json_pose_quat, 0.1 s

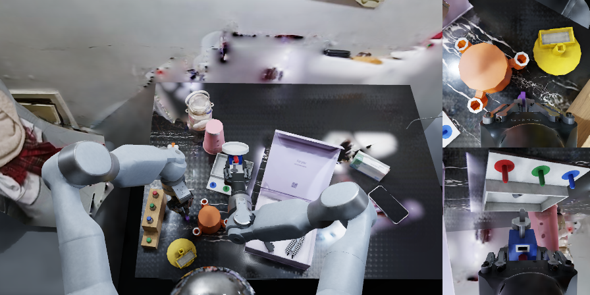R 616 -53 109, 95 8 -29, -6 100 7, 48. L 423 117 27, -20 -13 -97, -55 84 0, 7. Camera -31 -5 1344, 49 0 -87, 3 -100 1
{"right": {"position": [0.616, -0.053, 0.109], "rotation": [0.596, -0.004, 0.802, 0.045], "gripper": 0.048}, "left": {"position": [0.423, 0.117, 0.027], "rotation": [0.116, 0.284, -0.951, 0.034], "gripper": 0.007}}

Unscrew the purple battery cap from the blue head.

{"right": {"position": [0.617, -0.053, 0.111], "rotation": [0.596, -0.004, 0.801, 0.046], "gripper": 0.005}, "left": {"position": [0.424, 0.116, 0.026], "rotation": [0.118, 0.287, -0.950, 0.037], "gripper": 0.028}}
